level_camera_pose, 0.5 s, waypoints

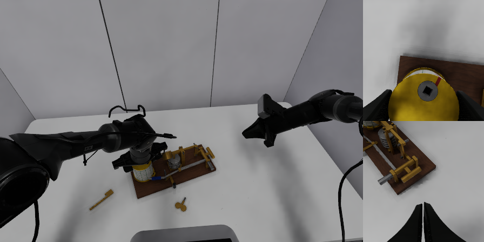R 200 482 450, -69 69 22, 30 0 95, 0. L -137 555 397, -16 94 29, 89 1 45, 64. Camera 635, -1 69 73, 100 1 0
R550620362431569522530500595000 L466639349484594529589501545064

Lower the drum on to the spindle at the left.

L466639349484594529589501545050
